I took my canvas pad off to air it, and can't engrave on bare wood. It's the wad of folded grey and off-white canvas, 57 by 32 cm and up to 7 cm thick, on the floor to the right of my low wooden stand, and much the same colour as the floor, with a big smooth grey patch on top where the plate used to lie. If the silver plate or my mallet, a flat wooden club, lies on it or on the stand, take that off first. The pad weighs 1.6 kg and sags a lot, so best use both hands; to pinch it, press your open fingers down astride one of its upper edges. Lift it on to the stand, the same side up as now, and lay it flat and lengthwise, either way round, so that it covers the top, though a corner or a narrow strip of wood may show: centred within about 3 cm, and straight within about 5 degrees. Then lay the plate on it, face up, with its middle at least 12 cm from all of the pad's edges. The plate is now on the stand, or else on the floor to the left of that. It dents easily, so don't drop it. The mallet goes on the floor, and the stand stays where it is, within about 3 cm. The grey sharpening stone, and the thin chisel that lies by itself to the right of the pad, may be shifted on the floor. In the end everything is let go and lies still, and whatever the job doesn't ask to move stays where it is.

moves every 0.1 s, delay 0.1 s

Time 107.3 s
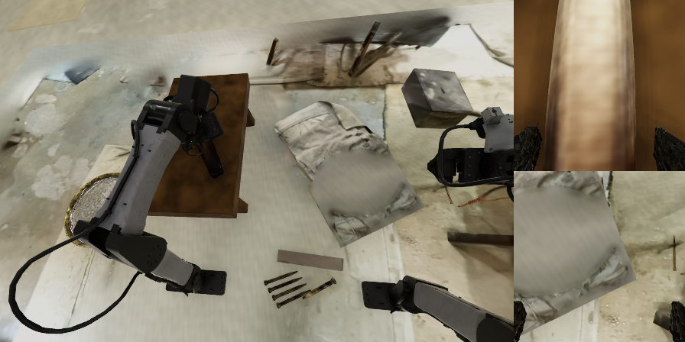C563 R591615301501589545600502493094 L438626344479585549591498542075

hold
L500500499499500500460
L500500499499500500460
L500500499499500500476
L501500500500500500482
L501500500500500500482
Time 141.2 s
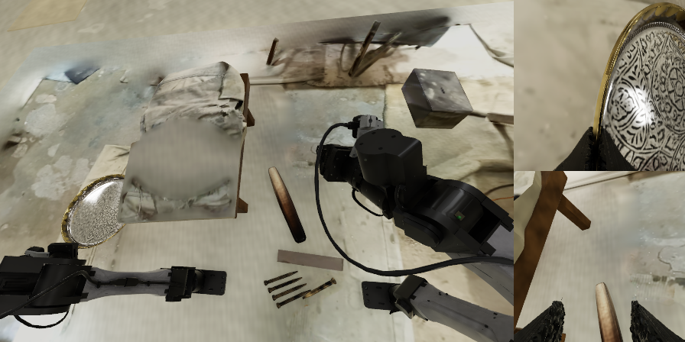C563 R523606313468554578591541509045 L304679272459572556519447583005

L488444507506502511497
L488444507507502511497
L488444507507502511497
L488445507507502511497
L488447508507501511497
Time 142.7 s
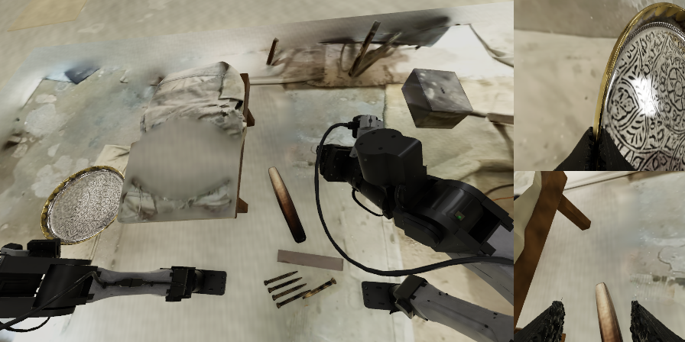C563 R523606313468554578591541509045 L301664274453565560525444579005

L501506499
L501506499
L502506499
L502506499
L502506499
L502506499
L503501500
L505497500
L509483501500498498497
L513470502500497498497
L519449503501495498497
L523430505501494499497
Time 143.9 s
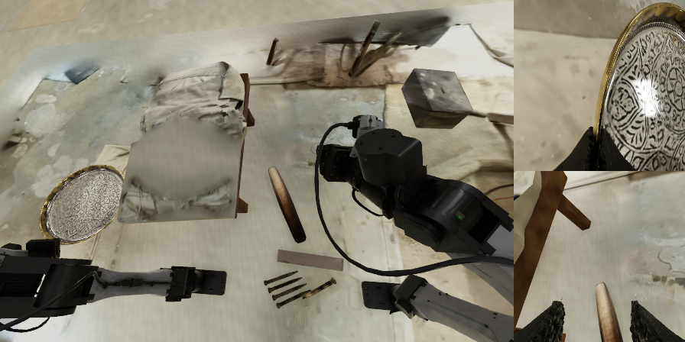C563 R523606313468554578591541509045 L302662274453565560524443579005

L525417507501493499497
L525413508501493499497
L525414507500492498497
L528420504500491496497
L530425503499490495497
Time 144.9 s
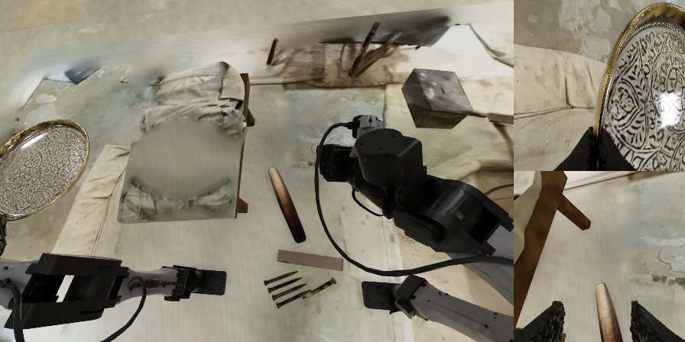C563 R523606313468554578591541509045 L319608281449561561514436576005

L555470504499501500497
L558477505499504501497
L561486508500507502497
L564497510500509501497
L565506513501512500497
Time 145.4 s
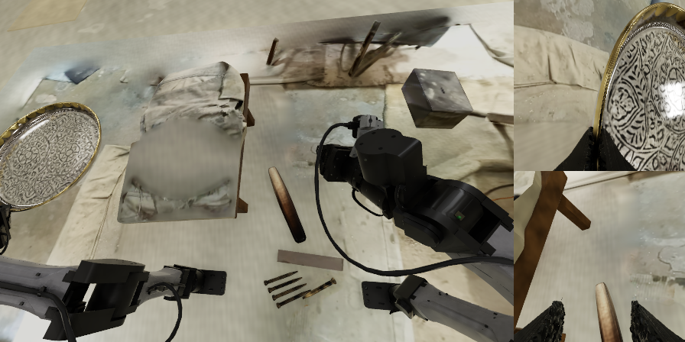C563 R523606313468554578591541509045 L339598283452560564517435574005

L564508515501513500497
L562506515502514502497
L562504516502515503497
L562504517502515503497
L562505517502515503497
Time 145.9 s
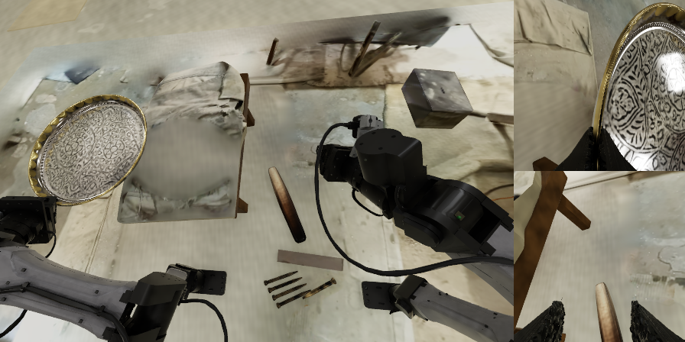C563 R523606313468554578591541509045 L365600288463557573529432568005

L561507517502514501497
L558508516502512500497
L552511513502508500497
L543514509501504501497
L529518504500497503497
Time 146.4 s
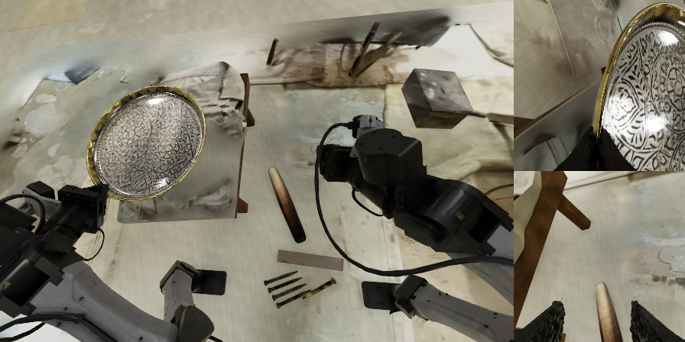C563 R523606313468554578591541509045 L395603295484554583545429554005

L517518502500492504497
L505516502501488506497
L496511503502485507497
L484505505504484509497
L479503506505484508497
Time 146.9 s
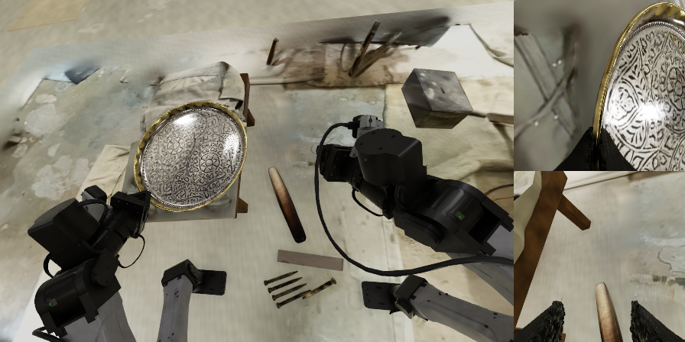C563 R523606313468554578591541509045 L413614294494557582548430553005

L475504506504485508497
L475504505503485508497
L474502505502486507497
L474501505501486507497
L474501504501486507497
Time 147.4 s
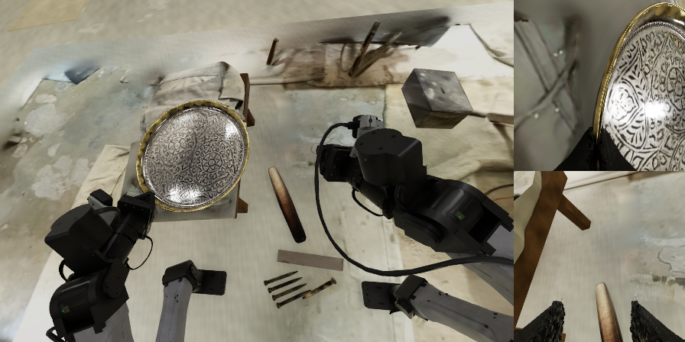C563 R523606313468554578591541509045 L413615294492554584548428551005

L474501504500487507497
L474500504500487507497
L474500504500487507497
L475500504500488507497
L476500503499488507497
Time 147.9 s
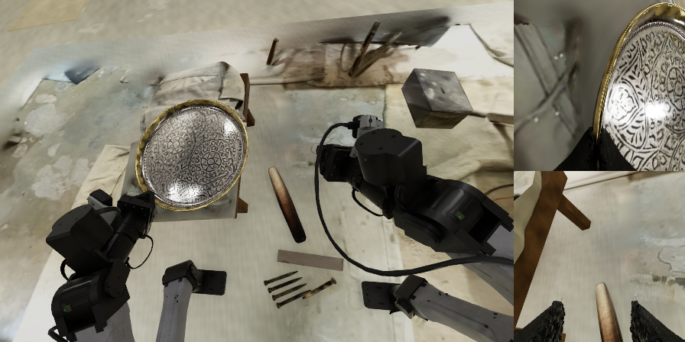C563 R523606313468554578591541509045 L413615295490553585547428550005

L479500501499489506497
L483500499499491505497
L486500497499492504496
L490500497499495504496
L493500497499496503496
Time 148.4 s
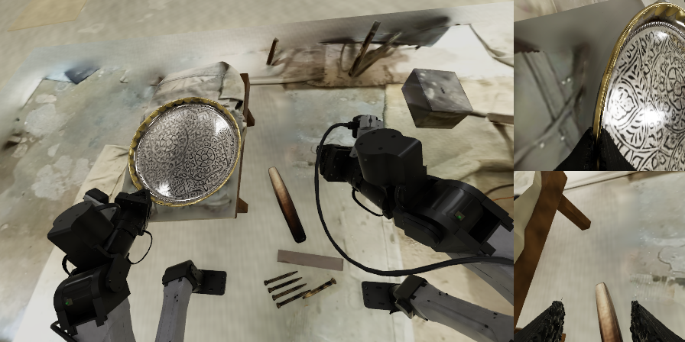C563 R523606313468554578591541509045 L409615296483552584545429553005

L495500497499498502496
L496500498499498502496
L497500498
L497500498
L498500498
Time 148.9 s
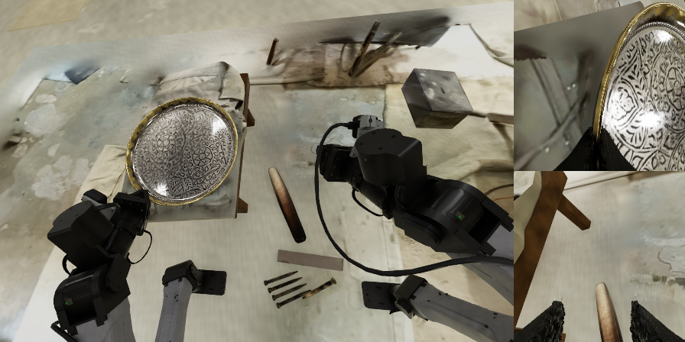C563 R523606313468554578591541509045 L408615296481552583544429554005

L499501498
L499500498
L498500498
L498500498
L499500498
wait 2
L498501498
L499501498499500502516
L499500499499500501516
L501501499499501501513
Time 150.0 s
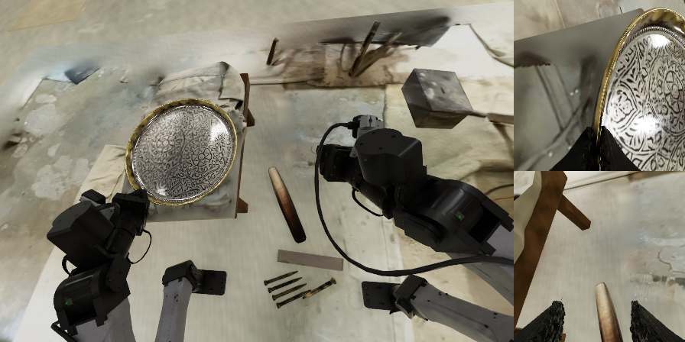C563 R523606313468554578591541509045 L406614296477551583544429555013

L508506498497504498500
L510508498497506497500
L510508498497505497500
L508506496497505497500
L507503494497504497500
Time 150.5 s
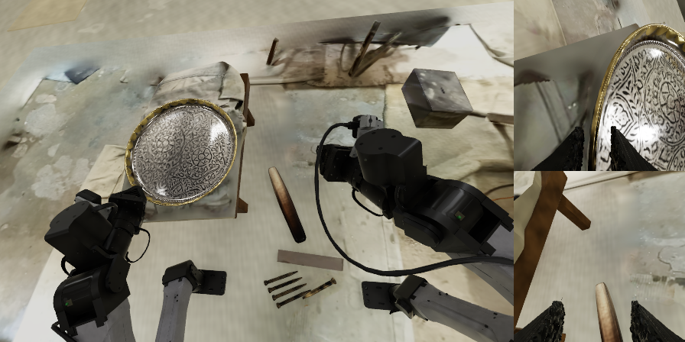C563 R523606313468554578591541509045 L405613296475549584545430555020

L502495489497503497506
L498487485497503497506
L490485482497504497509
L486489484496506496507
L480498489495510495508
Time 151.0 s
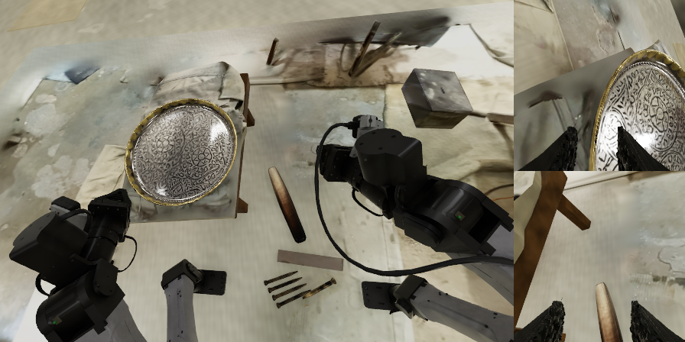C563 R523606313468554578591541509045 L399605289468547582543430557030

L480502495496515494505
L483504500498517493505
L488503502501517494500
L496501503503515495500
L499499502504511496500
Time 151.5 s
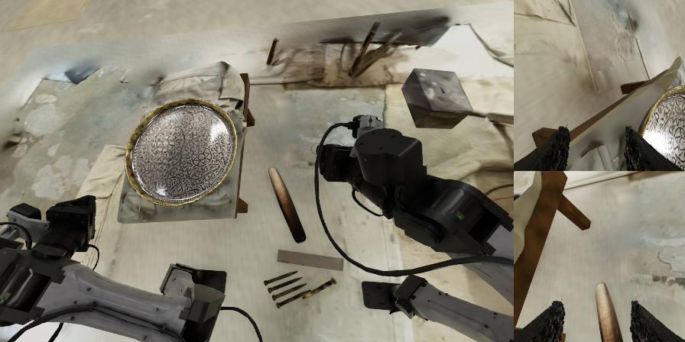C563 R523606313468554578591541509045 L383605285470554579542433561038

L505499503503509496500
L508500504503507495500
L510501504503505494500
L510502503503504494500
L509502503503503494500
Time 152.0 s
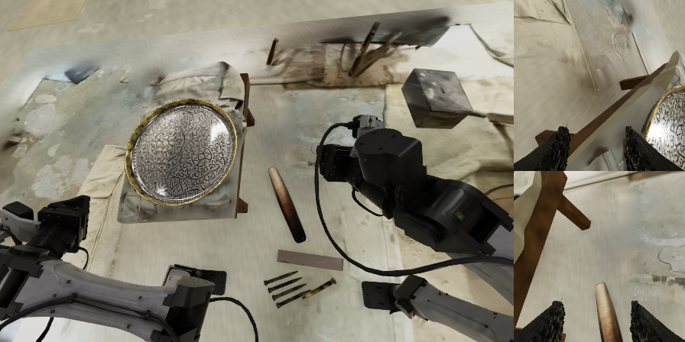C563 R523606313468554578591541509045 L381604285474553581547434559038

L509502503503503493500
L507502502502502494500
L504502501502501495500
L502501500
hold
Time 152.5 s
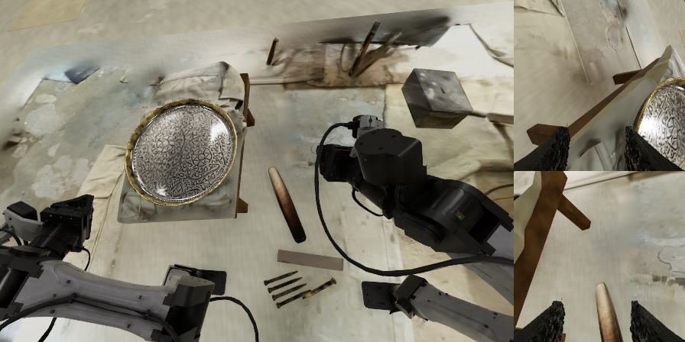C563 R523606313468554578591541509045 L383604286479552582545430556038

hold
hold
hold
hold
hold
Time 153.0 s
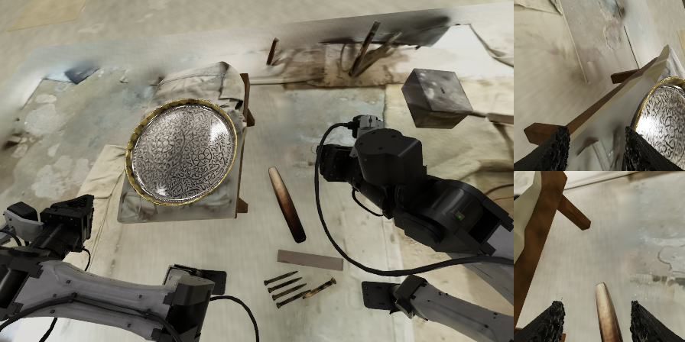C563 R523606313468554578591541509045 L383604286479552583545430555038

hold
hold
hold
hold
hold
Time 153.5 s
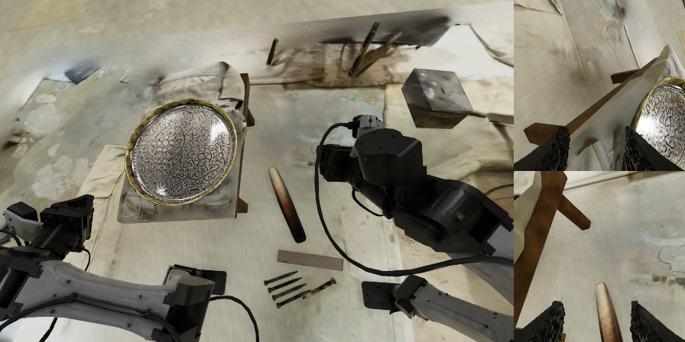C563 R523606313468554578591541509045 L383604286479552583545430555038

hold
hold
hold
hold
hold
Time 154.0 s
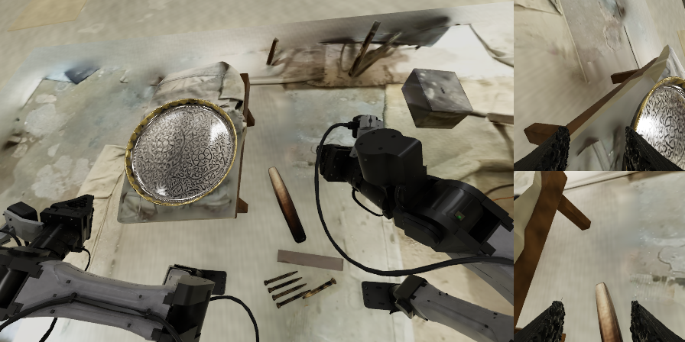C563 R523606313468554578591541509045 L383604286479552583545430555038

done
